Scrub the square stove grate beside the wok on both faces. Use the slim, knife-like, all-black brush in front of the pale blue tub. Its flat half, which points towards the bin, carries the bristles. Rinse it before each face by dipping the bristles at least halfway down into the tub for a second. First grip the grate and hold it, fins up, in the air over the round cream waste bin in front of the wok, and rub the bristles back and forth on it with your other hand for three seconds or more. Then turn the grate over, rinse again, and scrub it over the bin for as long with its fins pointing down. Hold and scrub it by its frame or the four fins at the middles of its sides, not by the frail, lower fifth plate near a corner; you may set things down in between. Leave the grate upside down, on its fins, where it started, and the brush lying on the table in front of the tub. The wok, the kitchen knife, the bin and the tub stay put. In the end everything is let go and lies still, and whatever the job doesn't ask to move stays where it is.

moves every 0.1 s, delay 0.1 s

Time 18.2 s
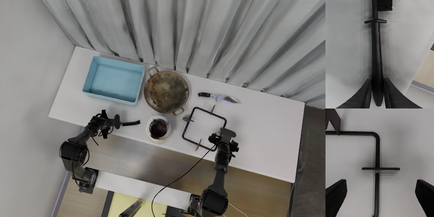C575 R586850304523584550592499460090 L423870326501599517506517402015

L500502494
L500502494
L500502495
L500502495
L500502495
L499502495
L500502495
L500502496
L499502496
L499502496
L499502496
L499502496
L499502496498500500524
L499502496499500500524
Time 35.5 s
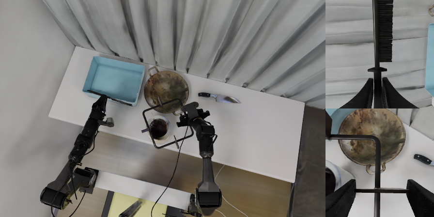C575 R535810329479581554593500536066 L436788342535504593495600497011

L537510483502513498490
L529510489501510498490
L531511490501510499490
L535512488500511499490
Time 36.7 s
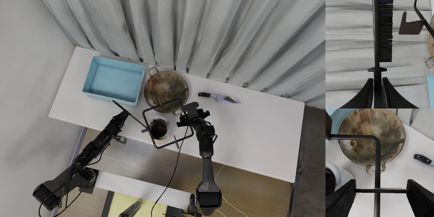C575 R535810329479581554593500536066 L462789324565500576497600503011

L517513498498505501490
L516514499498504501490
L515514500498504501490
L515514500498503501490
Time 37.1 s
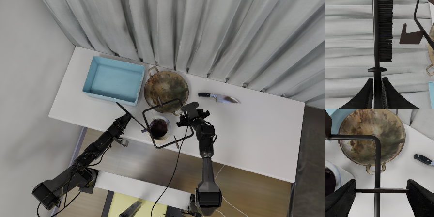C575 R535810329479581554593500536066 L466788321569499572498600504011

L514515501498503501490
L514515501498503501490
L511514504498502501490
L509514505498502501490
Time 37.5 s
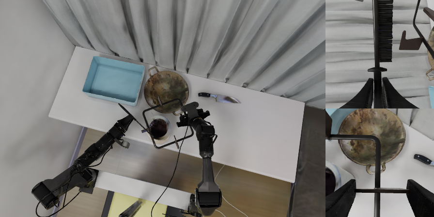C575 R535810329479581554593500536066 L468788319571499570498600504011

L508514506
L508514507
L508514507
L507514507
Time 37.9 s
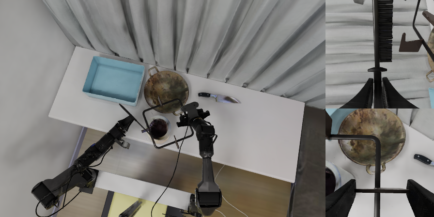C575 R535810329479581554593500536066 L469789318572499569498600504011

L506513506
L504510504
L502505503
L501501502
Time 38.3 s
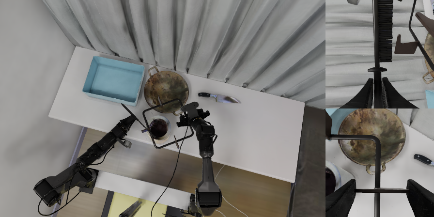C575 R535810329479581554593500536066 L470792320572500569497600502011

L500500501
hold
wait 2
L506511504
L512522507
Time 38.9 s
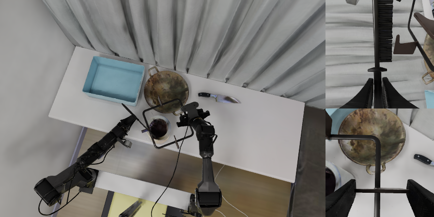C575 R535810329479581554593500536066 L471792320573501569497600502011

L508525510
L502523512500498500490
L494513511500496500490
L490507511501495500490
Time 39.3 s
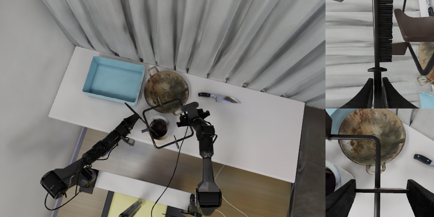C575 R535810329479581554593500536066 L473800324572501570497600501011

L495504503501498500490
L503503496500501500490
L513503486500506501490
L519503479500508501490
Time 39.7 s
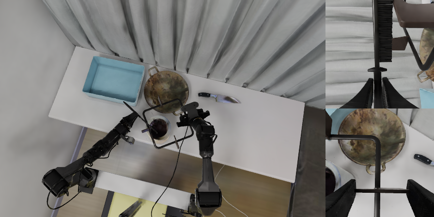C575 R535810329479581554593500536066 L472801325570500571498600502011

L520503477500509501490
L517503479500508501490
L506503491500503501490
L498503500500500501490
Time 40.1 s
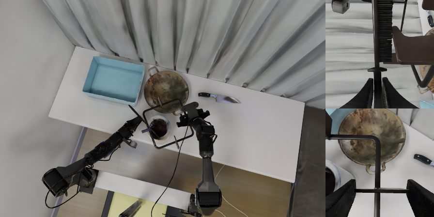C575 R535810329479581554593500536066 L477801320575500566498600502011

L488503511500495501490
L481503518500493501490
L480504518500492502490
L483504515499493501490
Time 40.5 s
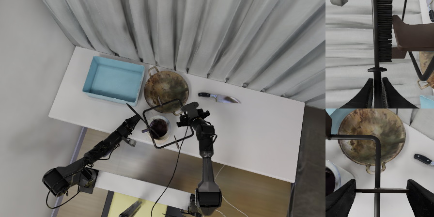C575 R535810329479581554593500536066 L474801323572499569498600503011

L495503503499498501490
L503503495500502501490
L513504485500506502490
L519503478500508501490
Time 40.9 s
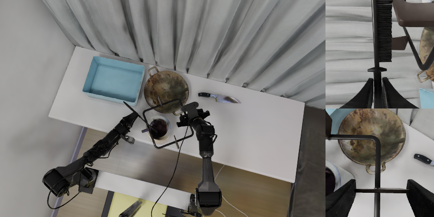C575 R535810329479581554593500536066 L472801325570499571498600502011

L521504476500509502490
L517504479500508502490
L506504492500503502490
L497504501499499502490
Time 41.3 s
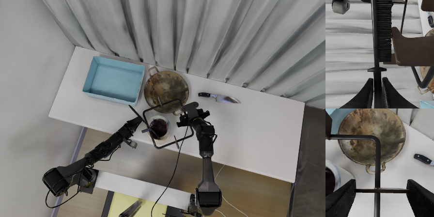C575 R535810329479581554593500536066 L477801320576499565499600503011

L488504510499495502490
L481504517500493502490
L480504519500492502490
L482505515499493502490
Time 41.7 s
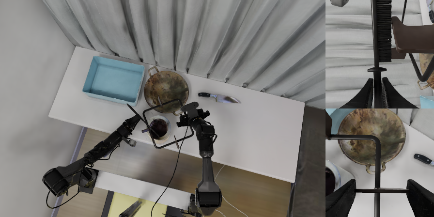C575 R535810329479581554593500536066 L474801323572499569499600503011

L494504503499498502490
L503504495499502502490
L513505485499506502490
L519505478499508501490
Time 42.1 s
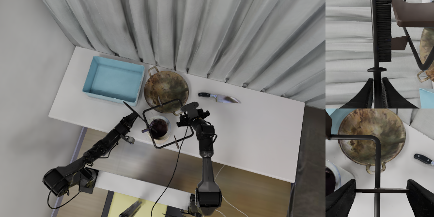C575 R535810329479581554593500536066 L472801325570499571498600503011

L521505477499509502490
L517504479500508502490
L506504491500503502490
L498505500500499502490
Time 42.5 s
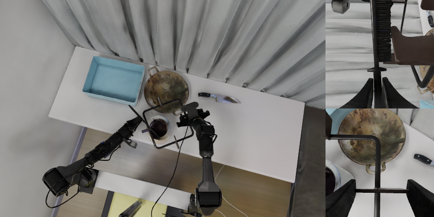C575 R535810329479581554593500536066 L477801320575499566499600502011

L488505510500495502490
L481505518500493502490
L479505519499492502490
L482505515499493502490
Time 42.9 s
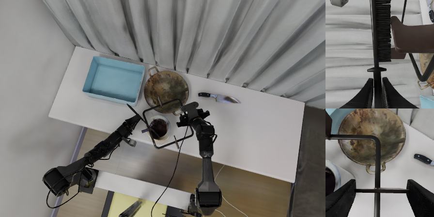C575 R535810329479581554593500536066 L474801323572499569499600503011

L495505503499498502490
L504505495499502502490
L510505488499504502490
L512505486499505502490
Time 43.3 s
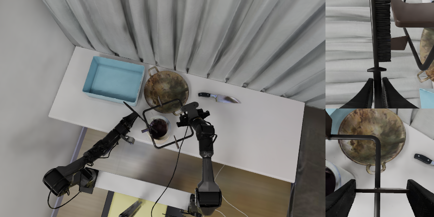C575 R535810329479581554593500536066 L472801325570499571499600503011

L513505485499506502490
L511505487499505502490
L509505489499504502490
L509505489499504502490
